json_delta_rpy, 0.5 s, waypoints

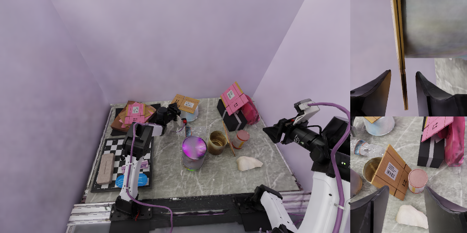R 220 -313 347, 90 26 -34, 28 -96 0, 48. L 593 58 99, 74 -65 -17, -13 12 -98, 34. Camera -82 72 826, 63 -1 -78, -5 -100 -3

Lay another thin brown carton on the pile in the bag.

{"right": {"position": {"x": 0.1, "y": 0.1, "z": -0.2}, "rotation": {"roll": 0.1, "pitch": 0.1, "yaw": 0.0}}, "left": {"position": {"x": -0.2, "y": -0.5, "z": 0.5}, "rotation": {"roll": 0.2, "pitch": 0.3, "yaw": 0.1}, "grip": 0.00}}
